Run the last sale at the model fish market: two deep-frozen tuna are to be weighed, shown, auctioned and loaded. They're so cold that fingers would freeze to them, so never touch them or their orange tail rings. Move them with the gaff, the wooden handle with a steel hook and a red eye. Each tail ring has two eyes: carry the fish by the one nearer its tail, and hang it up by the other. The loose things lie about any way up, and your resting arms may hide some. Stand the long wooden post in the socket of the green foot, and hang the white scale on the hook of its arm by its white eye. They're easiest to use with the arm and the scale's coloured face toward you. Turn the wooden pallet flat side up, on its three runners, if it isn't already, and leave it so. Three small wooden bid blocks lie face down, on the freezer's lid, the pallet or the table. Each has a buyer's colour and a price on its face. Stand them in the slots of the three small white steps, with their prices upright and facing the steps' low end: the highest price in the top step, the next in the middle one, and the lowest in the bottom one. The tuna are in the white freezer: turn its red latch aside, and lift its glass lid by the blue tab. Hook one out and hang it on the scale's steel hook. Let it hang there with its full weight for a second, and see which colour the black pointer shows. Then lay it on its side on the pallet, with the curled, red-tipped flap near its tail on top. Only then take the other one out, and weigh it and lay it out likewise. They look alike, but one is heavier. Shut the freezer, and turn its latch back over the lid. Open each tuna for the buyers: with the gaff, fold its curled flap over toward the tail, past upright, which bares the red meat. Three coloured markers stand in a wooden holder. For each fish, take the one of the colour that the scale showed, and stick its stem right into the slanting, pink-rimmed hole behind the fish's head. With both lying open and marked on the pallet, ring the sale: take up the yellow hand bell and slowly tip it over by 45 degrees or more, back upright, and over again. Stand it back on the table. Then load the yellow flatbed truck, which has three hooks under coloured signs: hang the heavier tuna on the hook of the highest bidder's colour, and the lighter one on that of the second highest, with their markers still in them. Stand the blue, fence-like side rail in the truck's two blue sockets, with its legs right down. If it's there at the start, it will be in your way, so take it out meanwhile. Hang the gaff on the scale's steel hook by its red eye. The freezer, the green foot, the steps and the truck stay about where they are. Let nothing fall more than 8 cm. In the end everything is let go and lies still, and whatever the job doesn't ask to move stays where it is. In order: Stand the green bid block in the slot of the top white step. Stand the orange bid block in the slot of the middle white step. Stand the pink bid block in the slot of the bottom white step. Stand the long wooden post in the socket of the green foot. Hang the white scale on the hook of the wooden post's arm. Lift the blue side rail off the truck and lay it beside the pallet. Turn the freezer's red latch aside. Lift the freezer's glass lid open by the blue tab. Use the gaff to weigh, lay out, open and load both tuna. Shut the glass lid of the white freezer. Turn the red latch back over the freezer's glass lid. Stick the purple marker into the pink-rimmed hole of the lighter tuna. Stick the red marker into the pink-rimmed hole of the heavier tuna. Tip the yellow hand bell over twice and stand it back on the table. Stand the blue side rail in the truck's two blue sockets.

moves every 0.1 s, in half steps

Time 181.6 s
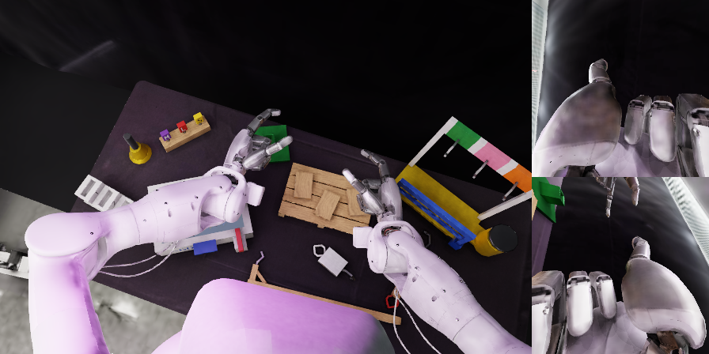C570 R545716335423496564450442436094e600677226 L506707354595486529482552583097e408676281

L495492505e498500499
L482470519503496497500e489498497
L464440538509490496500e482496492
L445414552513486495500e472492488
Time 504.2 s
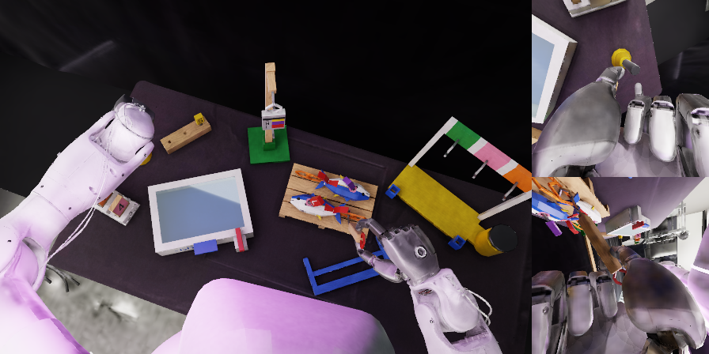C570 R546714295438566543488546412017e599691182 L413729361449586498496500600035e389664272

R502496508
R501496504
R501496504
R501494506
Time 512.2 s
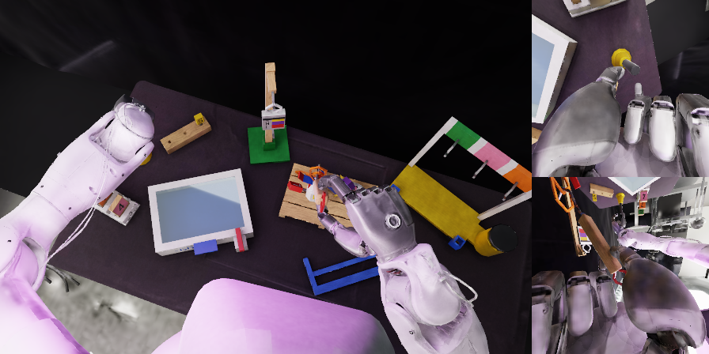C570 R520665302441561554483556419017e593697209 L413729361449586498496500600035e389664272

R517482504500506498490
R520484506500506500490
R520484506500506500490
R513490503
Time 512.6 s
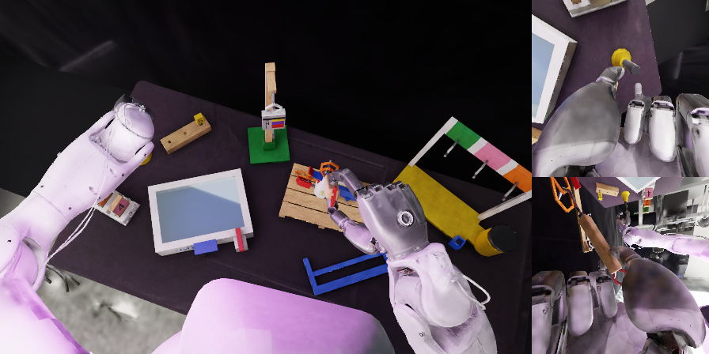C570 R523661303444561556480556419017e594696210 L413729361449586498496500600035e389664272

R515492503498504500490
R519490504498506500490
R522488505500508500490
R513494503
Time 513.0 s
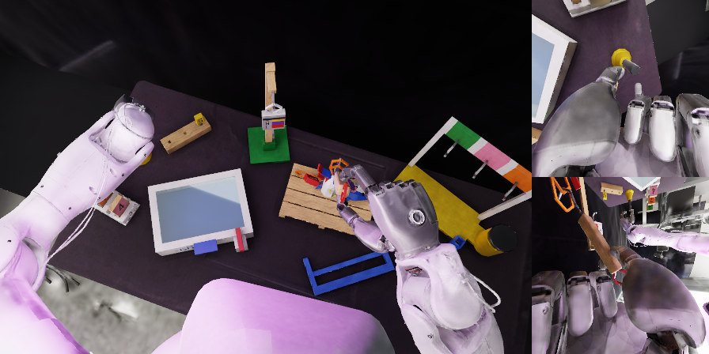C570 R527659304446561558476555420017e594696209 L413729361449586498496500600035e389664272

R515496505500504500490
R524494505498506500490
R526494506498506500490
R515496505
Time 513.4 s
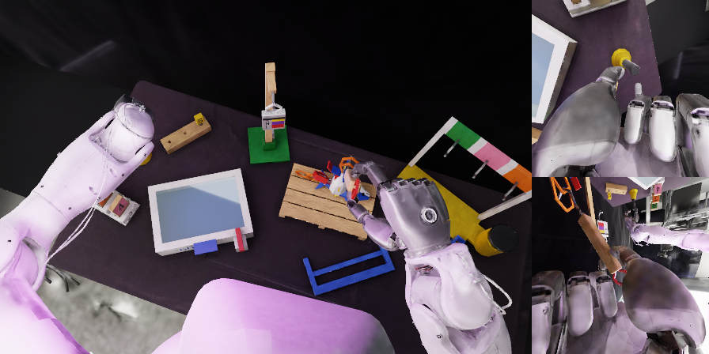C570 R531658305448561560473555421017e595695209 L413729361449586498496500600035e389664272

R515498505500506498490e494508501
R522498505500508498490e494508499
R524496507500508500490
R517498504
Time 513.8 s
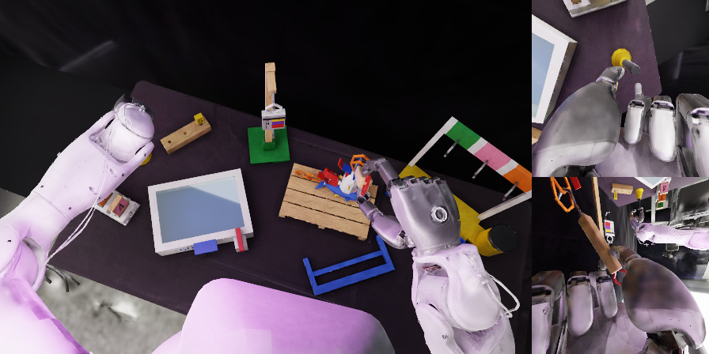C570 R536657306451561563469555422017e594696209 L413729361449586498496500600035e389664272

R517502504498504500490
R524502507498506500490
R526500506498508500490
R515500503
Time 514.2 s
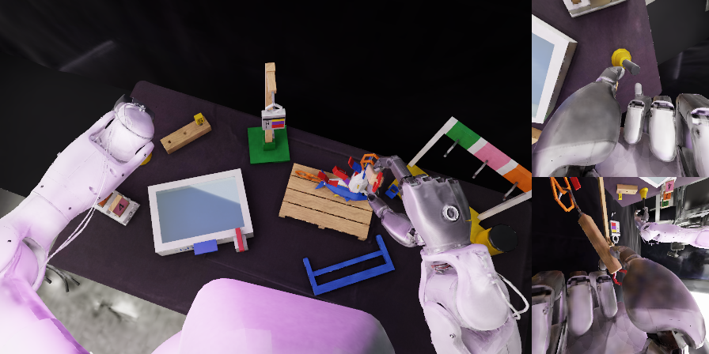C570 R540656307454561564465554423017e595695208 L413729361449586498496500600035e389664272

R515502503500504500490e492510500
R524502507500508500490e489512498
R527502508498508500490
R526502506498508500490
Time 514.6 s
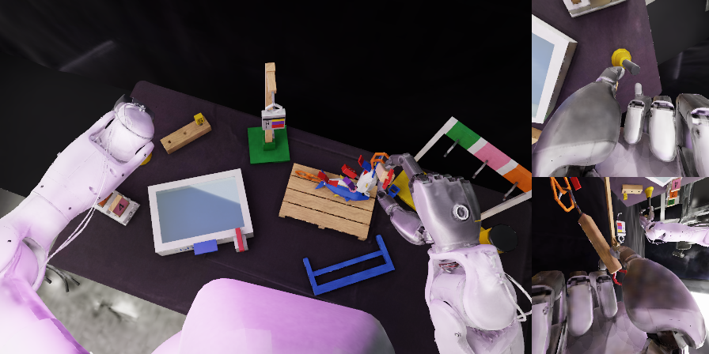C570 R544656308457561566462554425017e594697207 L413729361449586498496500600035e389664272

R526504506500508500490
R528504506500508498490
R515502503
R515504505498504500490e488512503
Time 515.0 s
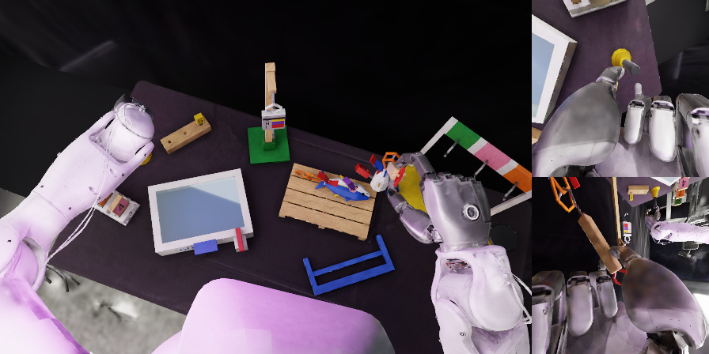C570 R549657309460562568458553427016e594696206 L413729361449586498496500600035e389664272

R524504507498506500490e486514501
R526504506500508500490
R515504505
R515506505500504500490
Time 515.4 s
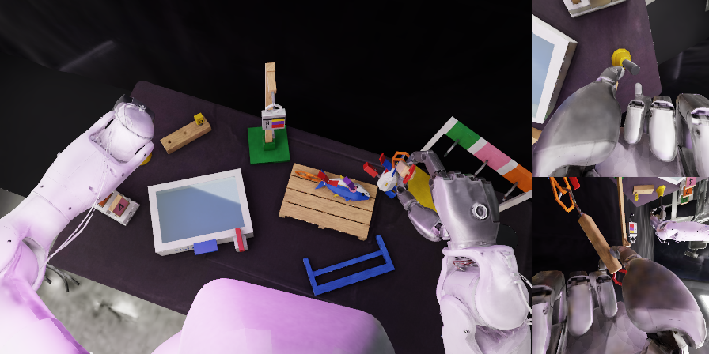C570 R554658311463562569455553428016e593698206 L413729361449586498496500600035e389664272

R524508505498508500490
R526508506498508500490e489510498
R515506505e488512501
R513508503500504500490
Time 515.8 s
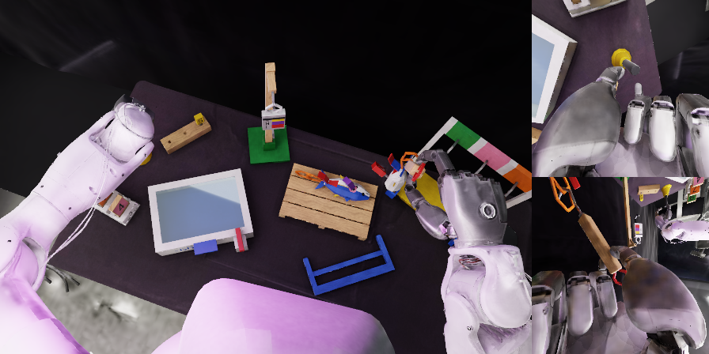C570 R558659312466562570452552430016e592699206 L413729361449586498496500600035e389664272

R522512505500508500490
R524514507500508500490
R515508503
R513510503500504500490
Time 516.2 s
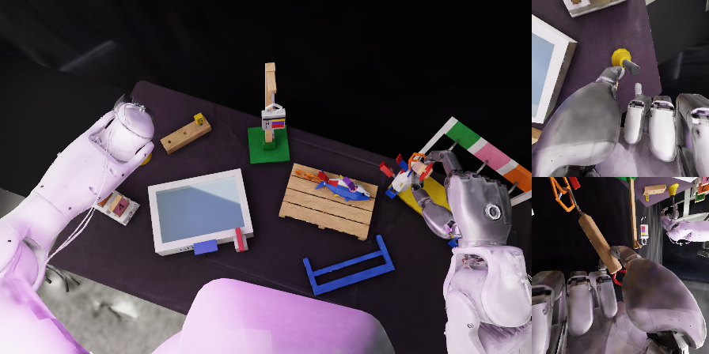C570 R562661313469562572448552433016e591700204 L413729361449586498496500600035e389664272

R517516504498504500490e487514497
R519516504498504500490e485514497
R513512503500504500490
R511512503500504500490
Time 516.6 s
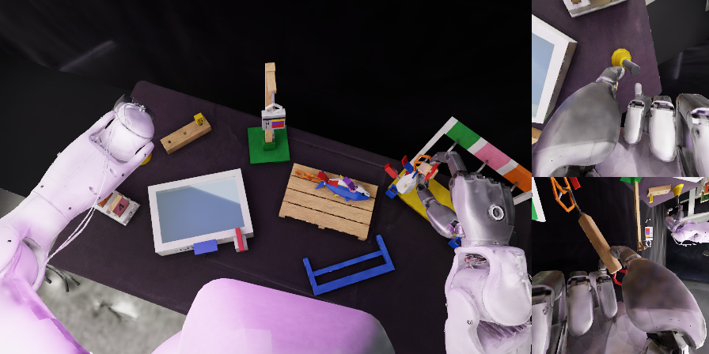C570 R565664313471563572446552434016e589702203 L413729361449586498496500600035e389664272

R511512503
R511512503500504500490
R511512502
R509510502
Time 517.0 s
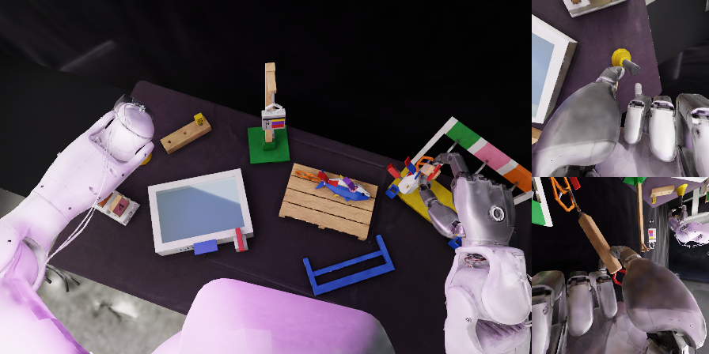C570 R567667314473563573444552435016e589703201 L413729361449586498496500600035e389664272

R507508502500502498490e488510503
R507508502e486512503
R506508501500502500490
R506508501
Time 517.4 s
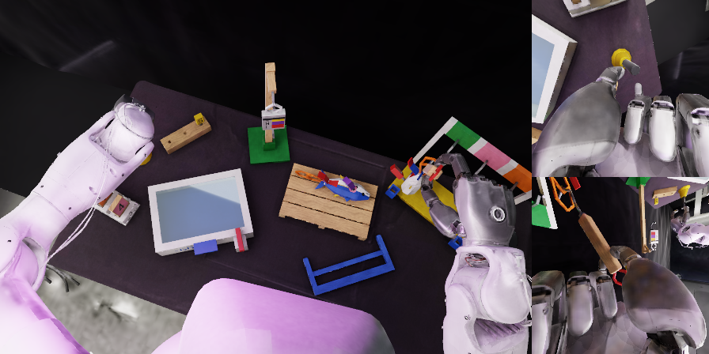C570 R569668314474563573444552436016e587704201 L413729361449586498496500600035e389664272

R504506501500502500490
R506506501
R507506502
R505506503500502500490
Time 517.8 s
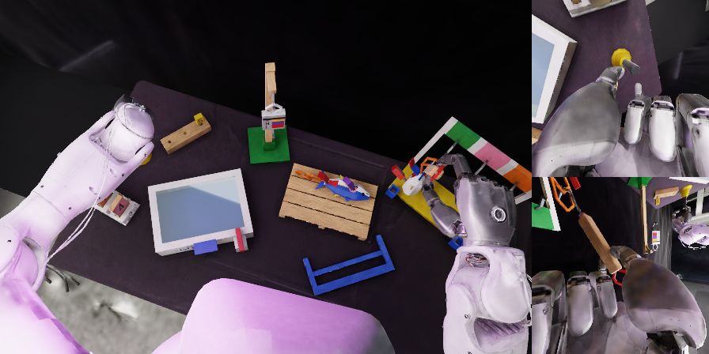C570 R570669315475563574443552436016e587704200 L413729361449586498496500600035e389664272

R504504501
R504506501
R504506501498502500490
R504504501e490506502
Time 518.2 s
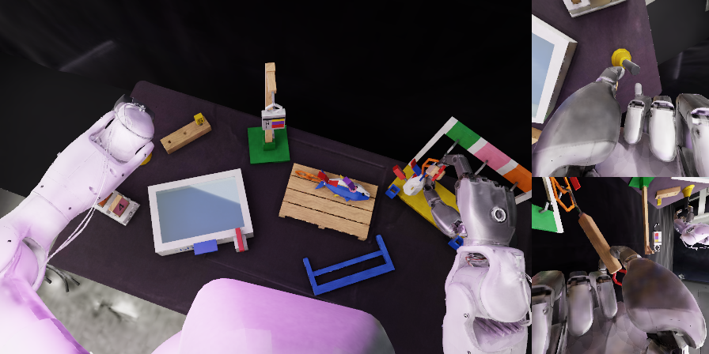C570 R571670315476563574442551437016e587704200 L413729361449586498496500600035e389664272

R502504501
R504506501
R504506501500502500490
R504506501
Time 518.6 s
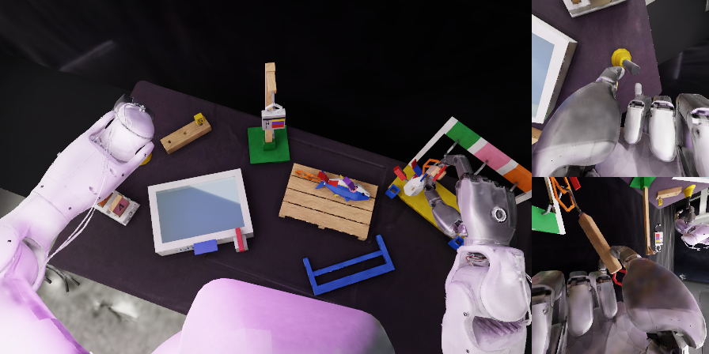C570 R572671315476563574441551437016e586705200 L413729361449586498496500600035e389664272

R502504500
hold
hold
hold
hold
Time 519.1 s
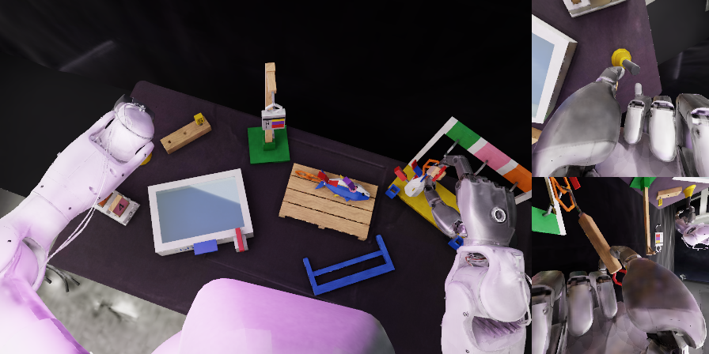C570 R572672315476563574441551437016e586705200 L413729361449586498496500600035e389664272

R506500507500502498490
R511500512
R512498514
R512498514
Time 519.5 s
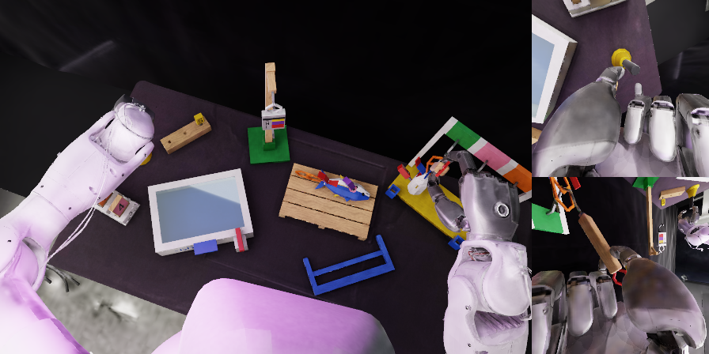C570 R574671317477564574441551438016e587705202 L413729361449586498496500600035e389664272

R511500512
R509500510
R511500512
R512500514
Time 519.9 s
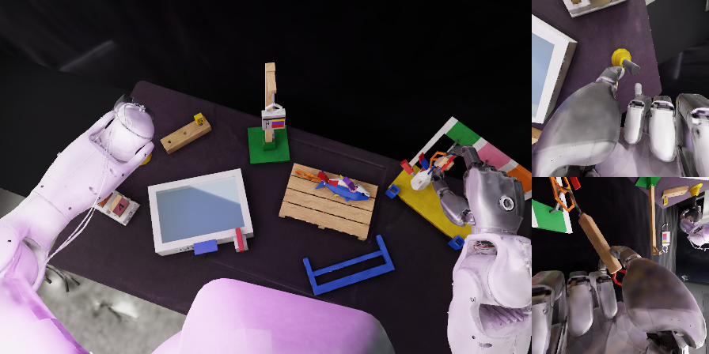C570 R576672320477564574441551438016e587704204 L413729361449586498496500600035e389664272

R508500508
R508500508
R509500510
R506500507
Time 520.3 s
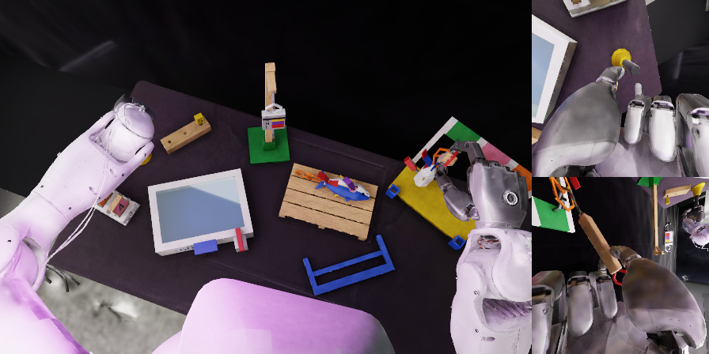C570 R578672322477564574441551438016e588703205 L413729361449586498496500600035e389664272

R505502505
R506504507e511490502
R503508505e510492498
R502510501
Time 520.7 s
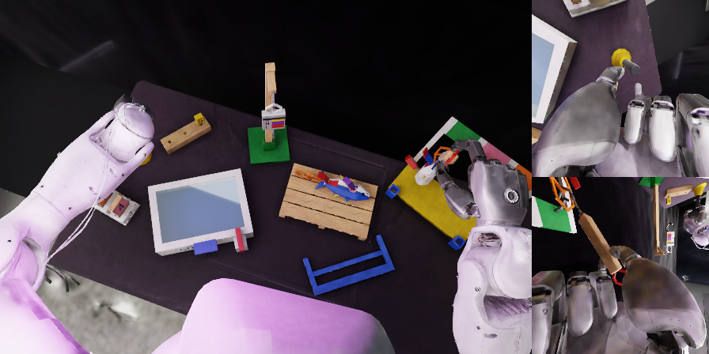C570 R579673323477564574441551438016e589702205 L413729361449586498496500600035e389664272

R500510500
R500508500
R500506500
R500506500
